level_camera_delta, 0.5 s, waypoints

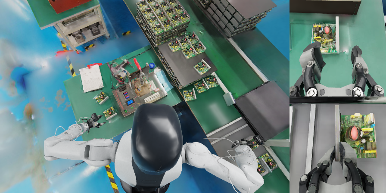R 872 1146 -33, 66 67 34, 46 0 -89, 8. L -382 1200 158, 72 53 45, 54 0 -84, 59. Camera 1299, 0 95 31, 100 -1 0

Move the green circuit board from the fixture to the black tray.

R512502492500504499492 L500500500500500500501
